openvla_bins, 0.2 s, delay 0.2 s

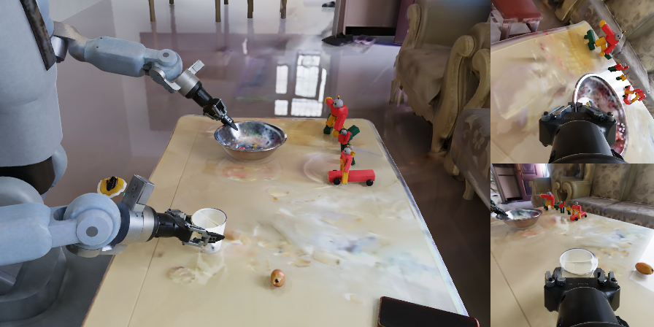R -74 147 1000, 65 17 74, 65 37 -66, 68. L -33 -115 1472, 72 65 23, 47 -21 -86, 5. Camera 656, 0 -88 -48

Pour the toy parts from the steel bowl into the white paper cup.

128 128 128 128 128 128 163 128 122 123 128 128 128 0
